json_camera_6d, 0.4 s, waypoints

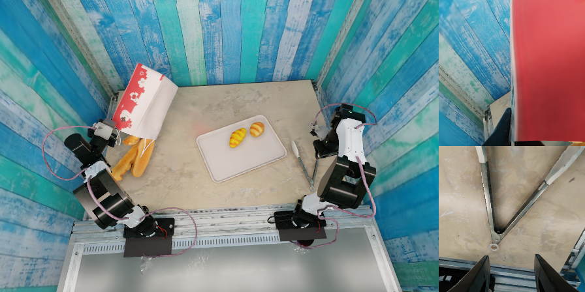R 412 39 939, 2 50 86, 96 -24 12, 34. L -427 -98 926, 22 -81 55, 86 43 28, 3. Camera 980, -2 -49 -87
{"right": {"position": [0.412, 0.039, 0.939], "rotation": [-0.266, -0.830, 0.490, 0.964, -0.238, 0.120], "gripper": 0.034}, "left": {"position": [-0.427, -0.098, 0.926], "rotation": [0.466, -0.406, -0.786, 0.856, 0.432, 0.284], "gripper": 0.003}}

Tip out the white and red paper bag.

{"right": {"position": [0.412, 0.040, 0.939], "rotation": [-0.267, -0.829, 0.491, 0.963, -0.240, 0.120], "gripper": 0.034}, "left": {"position": [-0.425, -0.078, 0.947], "rotation": [0.338, -0.338, -0.878, 0.897, 0.398, 0.192], "gripper": 0.000}}
